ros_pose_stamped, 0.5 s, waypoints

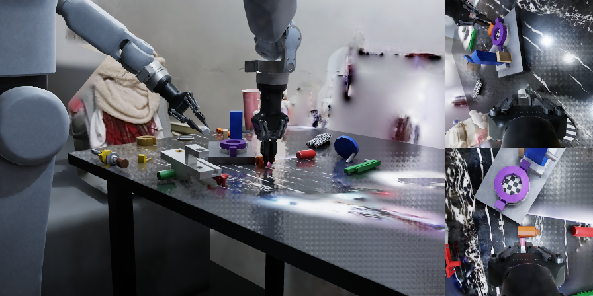R 525 -190 16, -1 3 -100, 99 -13 -2, 11. L 571 131 46, 41 -58 -71, -48 52 -71, 23. Camera -278 -1018 304, 61 76 -22, 78 -62 0
right_pose: {position: {x: 0.5247, y: -0.1896, z: 0.0159}, orientation: {x: -0.752, y: -0.659, z: -0.005, w: 0.015}}
right_gripper: {position: 0.0112}
left_pose: {position: {x: 0.5715, y: 0.1312, z: 0.0459}, orientation: {x: -0.319, y: 0.867, z: -0.371, w: 0.098}}
left_gripper: {position: 0.0230}

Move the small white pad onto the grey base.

right_pose: {position: {x: 0.5236, y: -0.1926, z: 0.0138}, orientation: {x: -0.752, y: -0.659, z: -0.002, w: 0.014}}
right_gripper: {position: 0.0000}
left_pose: {position: {x: 0.5417, y: 0.1117, z: 0.0460}, orientation: {x: -0.049, y: 0.922, z: -0.333, w: 0.189}}
left_gripper: {position: 0.0000}
